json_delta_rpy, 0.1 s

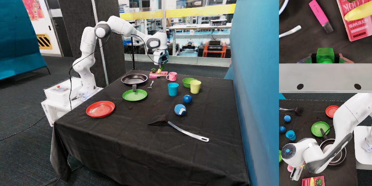R 583 322 128, 0 1 -100, 20 98 1, 30. Camera 1001 -917 548, -42 78 -46, 90 44 -7

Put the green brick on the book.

{"arm": {"position": {"x": -3.5, "y": 24.8, "z": -5.8}, "rotation": {"roll": -0.2, "pitch": 0.1, "yaw": -0.9}, "grip": 0.00}}
